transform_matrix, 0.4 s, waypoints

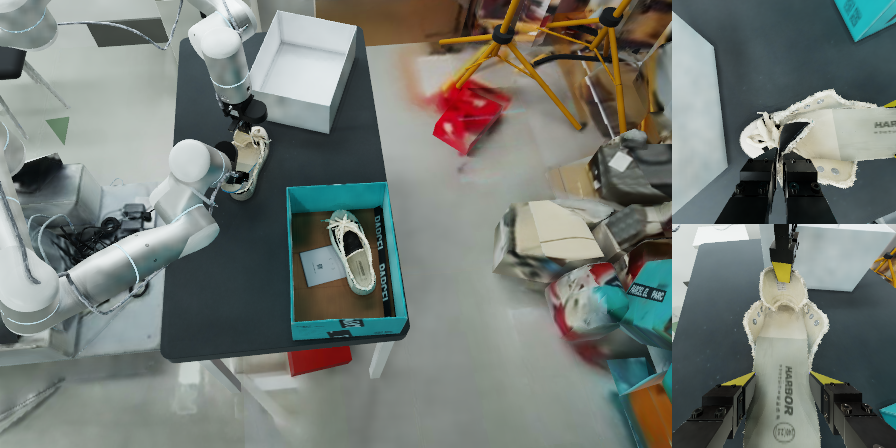R 691 -72 96, 11 45 -88, 97 -25 -1, 57. L 729 75 123, 3 4 -100, -44 -90 -5, 6. Camera 937 -920 1392, 3 46 -89, 100 -7 0
right matrix: 0.221 0.969 0.107 0.691 0.857 -0.245 0.454 -0.072 0.466 -0.008 -0.885 0.096; gripper: 0.057
left matrix: 0.899 -0.437 0.028 0.729 -0.438 -0.898 0.044 0.075 0.006 -0.052 -0.999 0.123; gripper: 0.006

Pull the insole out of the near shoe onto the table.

right matrix: 0.223 0.968 0.118 0.678 0.861 -0.252 0.442 -0.134 0.457 0.003 -0.889 0.142; gripper: 0.017
left matrix: 0.899 -0.436 0.028 0.729 -0.437 -0.898 0.045 0.075 0.006 -0.053 -0.999 0.123; gripper: 0.000
